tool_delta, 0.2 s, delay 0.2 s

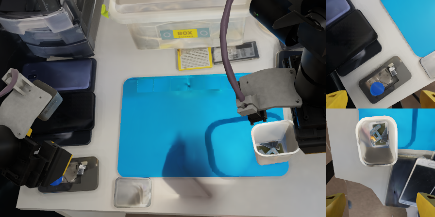R 128 552 235, 1 100 0, -5 0 100, 70. L -262 566 215, 24 90 36, 84 0 -55, 70. Camera 702, -12 90 42, 99 13 0

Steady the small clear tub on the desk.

done
